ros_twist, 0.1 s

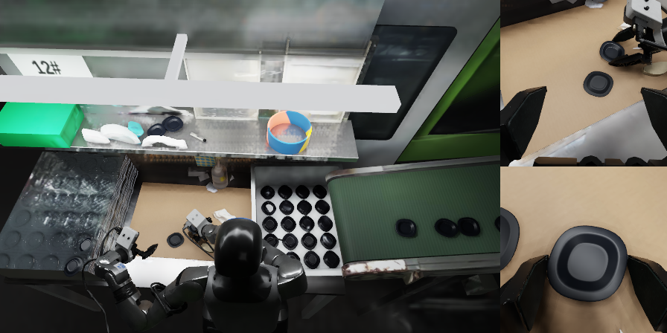R 272 206 15, 44 56 -70, 79 -61 1, 65. L 157 343 162, 70 -39 -59, -46 -89 4, 82. Camera -199 -20 1167, 56 1 -83, 3 -100 1

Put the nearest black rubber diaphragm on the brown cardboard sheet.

right_twist: {linear: {x: 0.004, y: 0.007, z: 0.017}, angular: {x: -0.01, y: -0.02, z: 0.02}}
right_gripper: {position: 0.058}
left_twist: {linear: {x: 0.000, y: 0.000, z: 0.000}, angular: {x: 0.00, y: 0.00, z: 0.00}}
left_gripper: {position: 0.082}
